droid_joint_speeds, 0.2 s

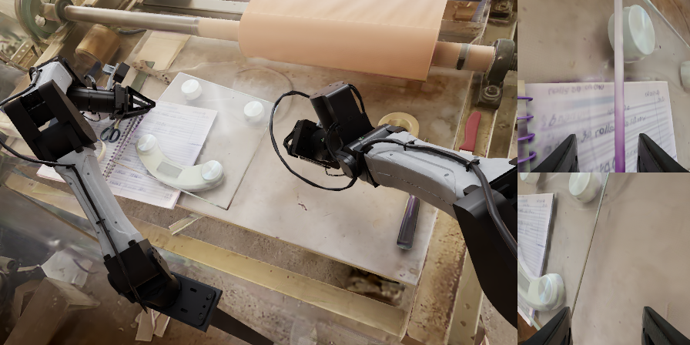R joints 49 123 87 -4 -15 49, 343 147 94, 28 73 -62, 25 -68 -69, 46. L joints 50 148 129 -81 50 47, 399 587 58, 51 -59 -62, -7 -75 66, 38. Camera -34 -70 695, 41 38 -83, 36 -90 -23

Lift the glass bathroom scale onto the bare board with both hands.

[0.46, 0.42, 0.12, 0.59, 0.35, 0.87, 0.63, 0.00, 0.00, 0.00, 0.00, 0.00, 0.00, 0.61]
